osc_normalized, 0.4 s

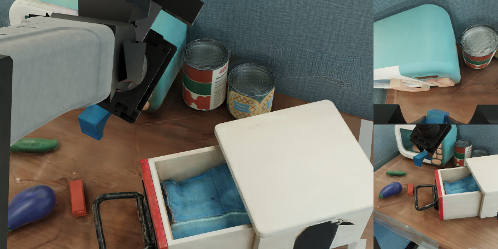R 385 113 92, 63 27 -72, -1 -93 -36, 30. Camera -8 -147 589, 60 24 -76, 37 -93 0

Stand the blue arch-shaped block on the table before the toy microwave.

[0.007, 0.013, -0.167, 0.000, -0.001, -0.001, 1.00]
